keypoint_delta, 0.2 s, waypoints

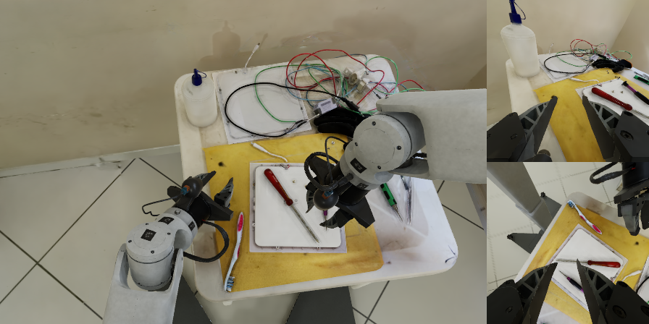R 141 700 192, -27 94 -21, -60 0 80, 39. L -50 775 302, 42 49 76, 90 -14 -41, 49. Camera 846, 0 92 40, 100 0 0

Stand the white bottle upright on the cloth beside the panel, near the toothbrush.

R500500500503499496497499504 L479468573499495506490487510
